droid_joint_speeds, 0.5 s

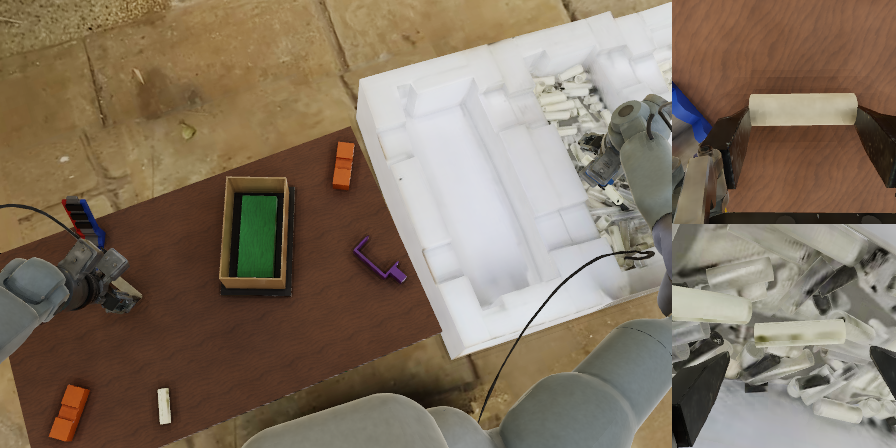R joints -13 30 -46 40 -42 34 -39, 453 -712 155, 13 -23 -96, 87 50 0, 90. L joints 136 44 -51 -88 -81 15 17, 466 312 206, 15 -21 -97, -82 -58 0, 63. Camera 98 -5 1447, 29 -9 -95, -29 -96 0

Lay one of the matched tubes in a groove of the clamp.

[0.00, 0.00, 0.00, 0.00, 0.00, 0.00, 0.00, 0.11, 0.15, -0.14, -0.22, 0.15, -0.43, 0.03, -0.31, 0.79]
